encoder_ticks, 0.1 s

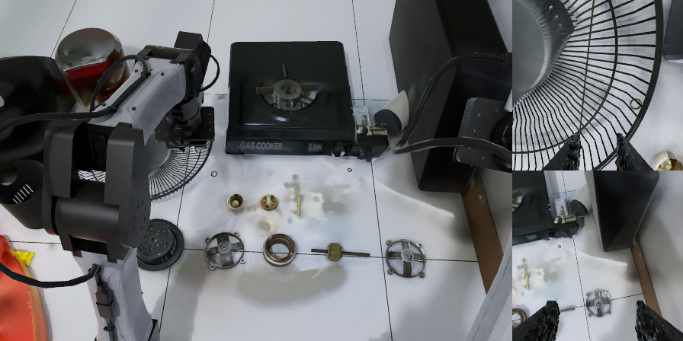R joints -21 71 107 -85 -8 -10, 252 -245 376, 66 -9 -75, -14 -99 0, 52. L joints -3 109 89 -60 -4 -13, 399 173 97, 17 7 -98, 18 -98 -4, 25. Camera -96 -17 779, 55 7 -83, 12 -99 0
1807,2861,3268,1085,1951,1934,52,2012,3288,3060,1369,1997,1895,25

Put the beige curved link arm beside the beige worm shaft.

1807,2861,3268,1085,1951,1934,52,2089,3292,3087,1350,2039,1990,26
